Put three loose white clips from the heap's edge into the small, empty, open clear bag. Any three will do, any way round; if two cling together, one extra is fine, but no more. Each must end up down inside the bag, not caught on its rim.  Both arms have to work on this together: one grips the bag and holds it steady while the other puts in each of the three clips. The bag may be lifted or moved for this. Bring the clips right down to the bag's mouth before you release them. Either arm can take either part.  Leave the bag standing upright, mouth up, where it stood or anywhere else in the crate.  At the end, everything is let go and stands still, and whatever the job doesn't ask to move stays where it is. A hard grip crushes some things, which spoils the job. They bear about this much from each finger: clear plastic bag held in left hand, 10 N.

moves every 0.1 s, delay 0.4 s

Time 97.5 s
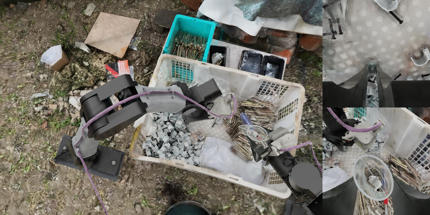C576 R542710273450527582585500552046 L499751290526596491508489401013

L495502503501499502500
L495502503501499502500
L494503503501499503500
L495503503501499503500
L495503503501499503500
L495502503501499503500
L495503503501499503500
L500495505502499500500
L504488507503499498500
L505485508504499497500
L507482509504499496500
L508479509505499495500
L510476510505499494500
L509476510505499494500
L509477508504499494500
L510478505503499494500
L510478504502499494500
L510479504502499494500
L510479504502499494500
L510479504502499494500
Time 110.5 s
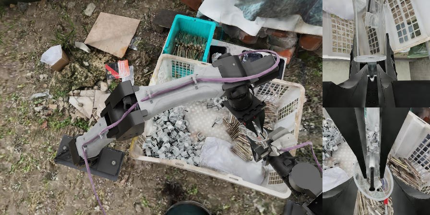C576 R542710273450527582585500552046 L543702271532586459583495555013

hold
L497500500
L497500499
L497500500
L493477508502500497500
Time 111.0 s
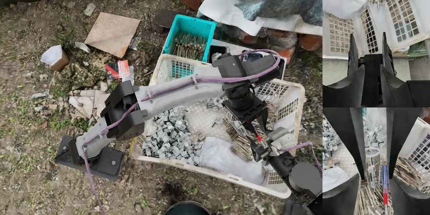C576 R542710273450527582585500552045 L544702271533585459583494555024

L489453516503500493500
L474454522503500494500
L462458528503500495500
L444469530502501497500
L434483527
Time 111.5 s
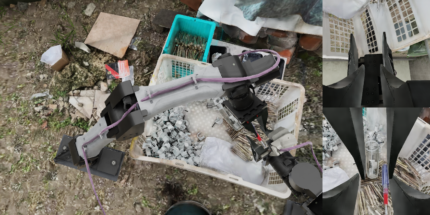C576 R542710273450527582585500552045 L544701271532585459583495555024

L436491522501503500500
L442491518502503499500
L456490511502504498500
L466491506502504498500
L479501502500503500500
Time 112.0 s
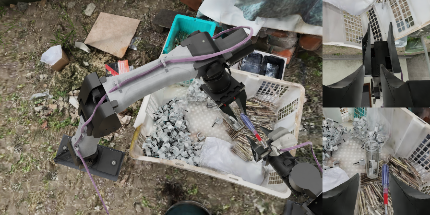C576 R542710273450527582585500552045 L528690282536585461582492557024

L485512500498502503500
L489511499498502503500
L490508499498501503500
L490507500498501503500
L490507500498500503500
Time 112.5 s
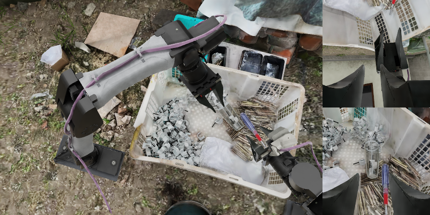C576 R542710273450527582585500552045 L516689286536585461582491556024

L491507501498500503500
L491507500498500503500
L491507500498500503500
L491507500498500503500
L490507500498500503500
L490507500498500503500
L492506501
L493504501
L493504501
L494504501
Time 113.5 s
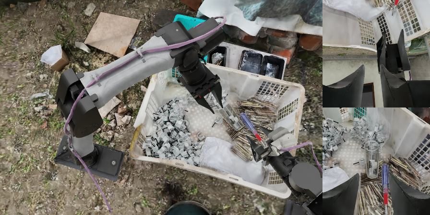C576 R542710273450527582585500552045 L515690286535585460583492555024

L494504500
L494504500
L494504500
L494504500
L494504500
L494503501
L496502501
L498501500
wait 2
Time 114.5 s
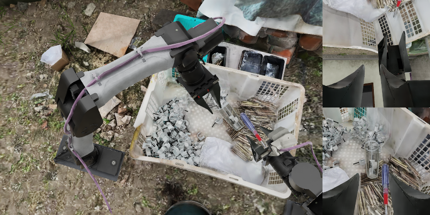C576 R542710273450527582585500552045 L514691286534585459583493555024

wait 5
R495488506501499501507 L494490497502500499500
R490475512501499503500 L489481493504500498500
R486483518494499497514 L477477486506500500500
R484496522486499492500 L469476481507500503500
R484506522480498488500 L468481481507500505500
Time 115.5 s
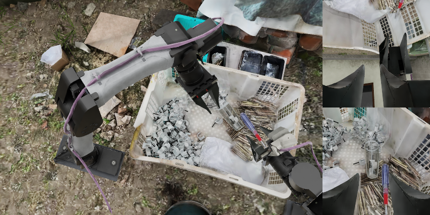C576 R542711273450528582585500552045 L513691286533585459583495555024

R483508523478498488494 L471489483507499506500
R482504524479498489500 L479495487506499506500
R481503524479498489504 L485497491505499505500
R483506522478498489511 L493504497503499506500
R483508521478498489508 L497512499501499507500
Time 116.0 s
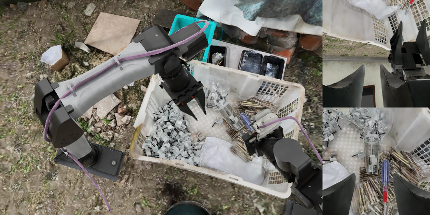C576 R538713278456552573584498553056 L503685280531587461583495555024

R483512522486499493500 L499511500501499506500
R483517523493499498500 L500510500501499505500
R487522518497500499500 L500509500501499505500
R490526515 L500509499501499504500
R491522515 L501508499501500504500
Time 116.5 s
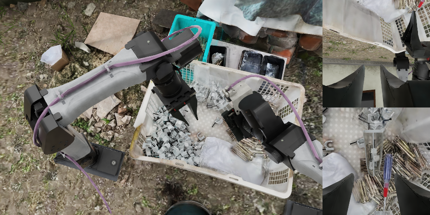C576 R533718285469582548583499556062 L498684277527589463584498555024

R492518513 L501508499501500504500
R494512511 L501507500501500504500
R495507510 L501507501502500504500
R500509503499500500500 L502507501502500503500
R504512497497500499500 L502506500502500503500
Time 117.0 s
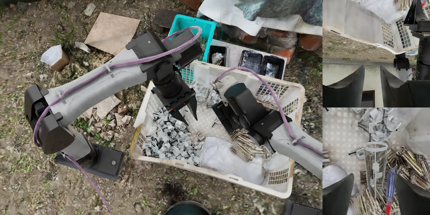C576 R529728290471585544583500556062 L498685277526589463583499555024

R505511497 L501506500501500503500
R505511497 L501506500501500503500
R505510497 L502506501501499503500
R505510497 L502506501501499503500
R505510497 L502506501501499503500
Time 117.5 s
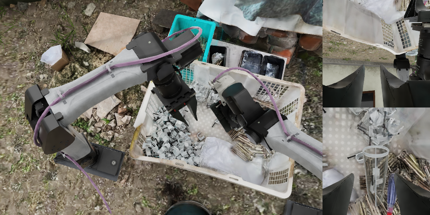C576 R528730291471585543583500556062 L498685277525589463583499555024

R505510497 L501506500501499503500
R505510497 L501506500501499503500
R505509497 L501506500501500503500
R503507497 L501505500501500503500
R502504498 L501505500501500503500
R501502499 L501504501
R501502499 L501504501
L501504501
L501504501
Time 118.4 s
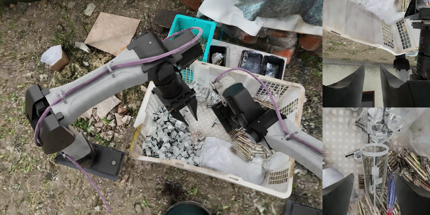C576 R529732290471586542583500556062 L498685277525589463583500555024

L501504501
L501504501
L501503500
hold
hold
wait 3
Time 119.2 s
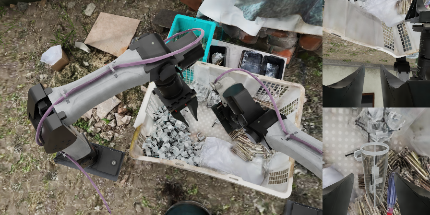C576 R529733290472587541583501556062 L498687277523590463583501555024

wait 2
L501499501
L501499501
L501499501
R499505501500500500495 L501499501
R498510503500500500495
R499514502 L501498501
R499515502 L501498501
R499514502 L501498501
R499514502 L501498501
R500509501500500499495 L501498501
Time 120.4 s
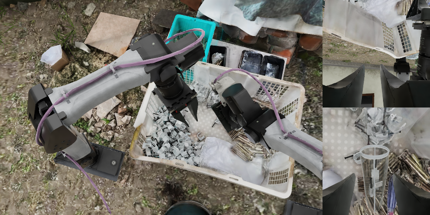C576 R529735291471586542583500556058 L498687277523590464583502555024

R500504500500500499495
R500500500500500500494
R500499501500500500494
R499499501500500500494
R499499500500500500494
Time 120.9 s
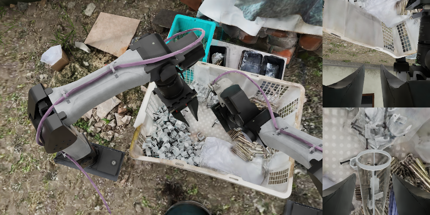C576 R528741291472587541583500556054 L498687277523590464583501555024

R499499501500500500494
R499499501500500500495
hold
hold
hold
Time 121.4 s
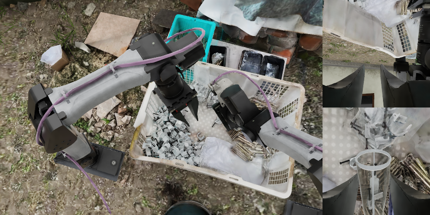C576 R528741291472587541583500556045 L498686277523590464583501555024

R499498501
R499498501
hold
R499498501
R499498501
R499498501
R499498501
R499498501
R499498501
R499498502
R499498501
R498498502
R498498502
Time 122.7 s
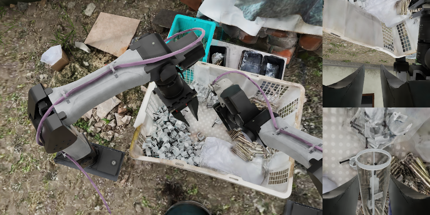C576 R529741291472587541583500556041 L498686277523590464583501555024

R499498502
R498498502
R498498502
R498498502
R498498502
R498498502501500500495
R498498502501500500495
R499498501
R499498501
R499498501
R499498501
R499498501
R498498501
R498498501
R499498501
R499498501
R498498501
R498498501
R498498501
R498498501
R498498501
R499498501
hold
hold
hold
R500499501
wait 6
R498489502502500502500
R496478504504500503500
R497474503504500503500
R498471503504500503500
R499473502504501503500
R499477501503500502500
R500481500503500502500
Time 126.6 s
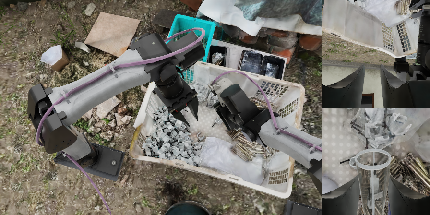C576 R528741291472587541583500556038 L498686277523590464583501555024

R500484501502501502500
R501494499501501500500
R503505497498500499500
R503505498
R502505498
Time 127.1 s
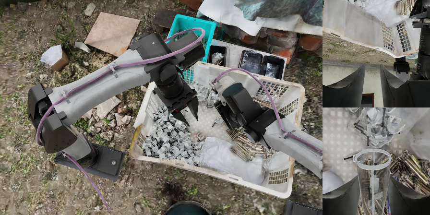C576 R529734291471586542583500556038 L498686277523590464583501555024

R501505497
R501505497
R501505497
R501505497
R501505497
R502504498
R502503498
R501502499
R501502499
R501502499
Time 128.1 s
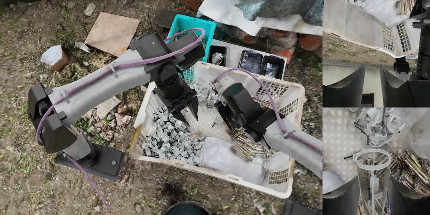C576 R529734291471586542583500556038 L498686277523590464583501555024

hold
R501501499
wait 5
R499489501503500502500
R498477502506500504500
R499468499509500506500
R501460497512500508500
R503455492515500511500
R506455487516500511500
R508463483517500512500
R506469484519500513500
R507477480519501512500
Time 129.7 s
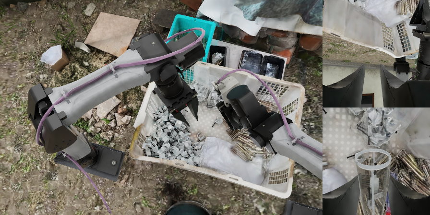C576 R529728291467581548583501556038 L498686277523590464583501555024

R509481478518501512500
R510482477518502512500
R511481478518502512500
R511484479516502511500 L510496501501500498504
R511486481515502510500 L519492502502500497500
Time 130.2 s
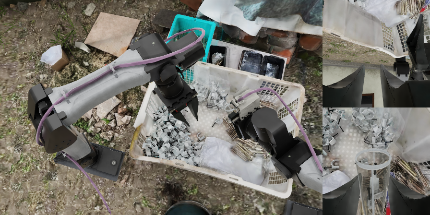C576 R531715286453559566582501557038 L498686277523590464583501555024

R510489484512502508500 L535495499502500497517
R509491486510502507500 L546500494501500499515
R507492490507502505500 L553506491500499502525
R506494492505502503500 L556508492500498502517
R505502493502502501500 L548510495501497502514
